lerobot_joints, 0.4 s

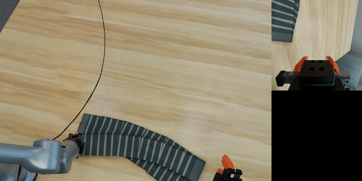R joints 101 85 -56 75 -45 20, 144 -249 193, 72 -3 -69, 69 -3 72, 44. L joints -75 93 -44 41 23 12, 142 229 61, 37 7 -93, 93 2 37, 45. Camera 28 -7 918, 38 8 -92, 20 -98 0
{"right_j1.pos": 101.4, "right_j2.pos": 85.1, "right_j3.pos": -55.9, "right_j4.pos": 75.0, "right_j5.pos": -44.7, "right_j6.pos": 19.7, "right_grip.pos": 49, "left_j1.pos": -75.4, "left_j2.pos": 92.6, "left_j3.pos": -44.3, "left_j4.pos": 40.7, "left_j5.pos": 23.2, "left_j6.pos": 11.7, "left_grip.pos": 50}

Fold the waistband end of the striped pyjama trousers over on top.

{"right_j1.pos": 101.4, "right_j2.pos": 85.1, "right_j3.pos": -55.9, "right_j4.pos": 75.0, "right_j5.pos": -44.7, "right_j6.pos": 19.7, "right_grip.pos": 50, "left_j1.pos": -53.3, "left_j2.pos": 98.9, "left_j3.pos": -54.9, "left_j4.pos": 45.6, "left_j5.pos": 3.8, "left_j6.pos": 25.4, "left_grip.pos": 50}
